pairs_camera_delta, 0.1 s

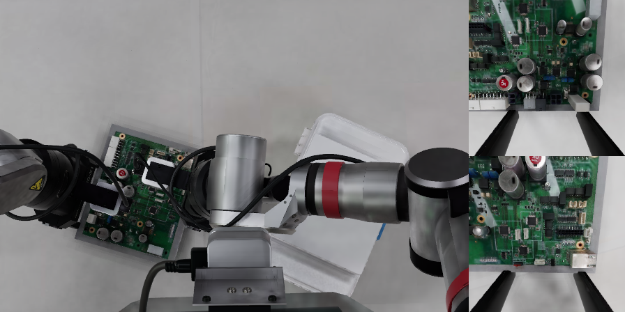R -51 58 1154, -24 8 97, 28 -95 15, 86. L -242 59 1148, 24 21 95, -28 95 -14, 87. Camera 1175, 0 -15 -99

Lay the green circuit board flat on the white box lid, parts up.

R: position x=-19 y=-7 z=-21 rotation rx=+0.4 ry=-3.6 rz=+0.6 grip=+1 | L: position x=+20 y=+1 z=-16 rotation rx=-0.4 ry=+2.0 rz=+0.3 grip=-1
